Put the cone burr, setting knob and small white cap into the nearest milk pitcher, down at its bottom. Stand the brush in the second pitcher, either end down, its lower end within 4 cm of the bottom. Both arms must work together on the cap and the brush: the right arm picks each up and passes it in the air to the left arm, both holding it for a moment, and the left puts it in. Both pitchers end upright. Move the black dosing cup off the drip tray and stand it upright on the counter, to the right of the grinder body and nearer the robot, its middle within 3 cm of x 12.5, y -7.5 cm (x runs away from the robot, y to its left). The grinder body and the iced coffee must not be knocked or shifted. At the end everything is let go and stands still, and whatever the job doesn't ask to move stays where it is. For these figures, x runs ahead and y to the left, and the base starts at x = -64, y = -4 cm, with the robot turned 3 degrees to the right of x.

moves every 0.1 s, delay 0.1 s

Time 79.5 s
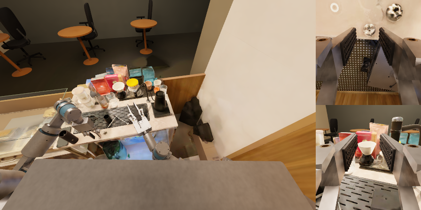C552 R453637362451500587587500549034e568637250 L389688326500600500597500526034e362626259 E500550

L501503501
L501504501
L501504500
L501503500
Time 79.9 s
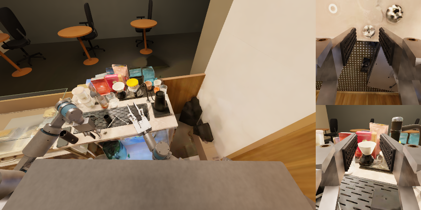C552 R453637362451500587587500549034e568637250 L389690326500600500597500526034e362626259 E500550

L501503501
L501504501
L501504501e506504499
L500504501e507504499
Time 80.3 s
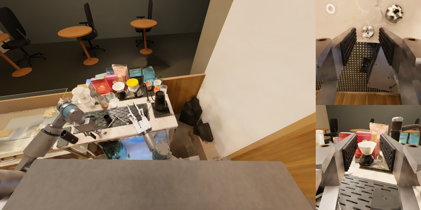C552 R453637362451500587587500549034e568637250 L389691327500600500597500526034e363626259 E500550

L501502500
L501502499
L500504500
L500504500
